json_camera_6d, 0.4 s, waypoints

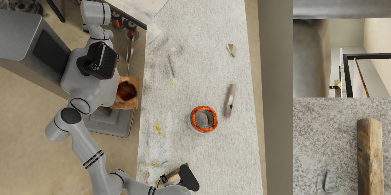R 93 413 739, 0 31 95, 48 83 -27, 28. L -199 -124 967, 27 93 -26, 2 27 96, 3. Camera 859, 0 -27 -96
{"right": {"position": [0.093, 0.413, 0.739], "rotation": [0.878, -0.456, 0.144, 0.478, 0.834, -0.274], "gripper": 0.028}, "left": {"position": [-0.199, -0.124, 0.967], "rotation": [-0.962, 0.267, -0.055, 0.020, 0.270, 0.963], "gripper": 0.003}}

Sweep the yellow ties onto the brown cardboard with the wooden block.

{"right": {"position": [0.038, 0.428, 0.733], "rotation": [0.980, -0.189, 0.070, 0.201, 0.929, -0.310], "gripper": 0.000}, "left": {"position": [-0.178, -0.079, 0.973], "rotation": [-0.965, 0.253, -0.071, 0.002, 0.277, 0.961], "gripper": 0.000}}
